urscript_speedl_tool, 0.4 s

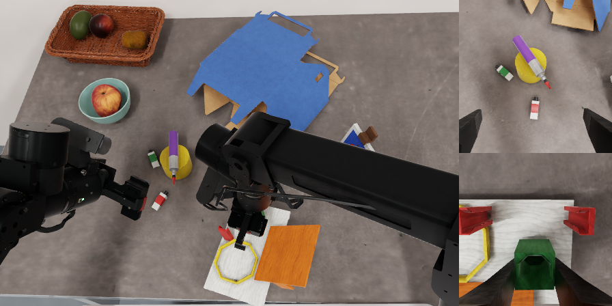R 12 623 227, -1 100 -1, 34 1 94, 30. L -205 520 264, 29 77 57, 89 0 -45, 88. Camera 710, -5 87 50, 100 5 0

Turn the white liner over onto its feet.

speedl(in_tool([-0.032, 0.003, 0.003, -0.09, 0.03, 0.70]), a=5) # right
rq_move(203) # right
speedl(in_tool([0.000, 0.000, 0.000, 0.00, 0.00, 0.00]), a=5) # left
rq_move(0) # left
